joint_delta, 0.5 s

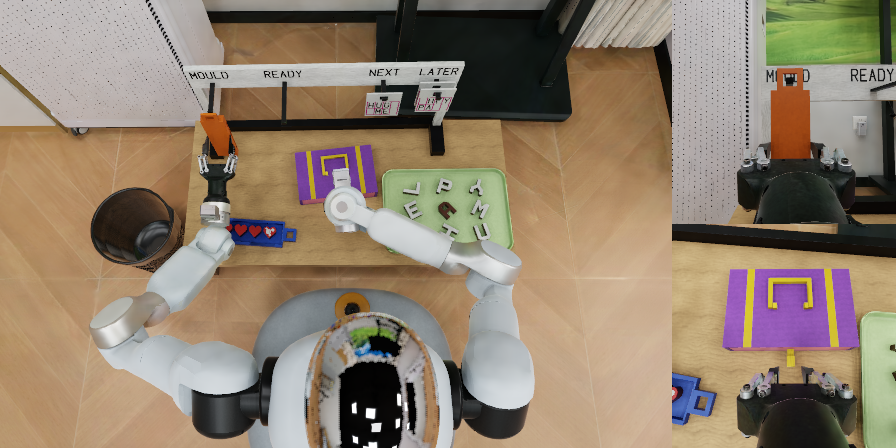R joints -21 75 -40 88 113 -32 80, 489 31 286, 34 4 -94, 11 -99 0, 32. L joints 40 -40 33 -72 -54 -44 -26, 648 365 398, 99 1 12, 1 -100 0, 60. Camera 32 32 1584, 29 1 -96, 0 -100 -1

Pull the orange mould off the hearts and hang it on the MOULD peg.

R500500500500500500500499 L498440415570509542575487
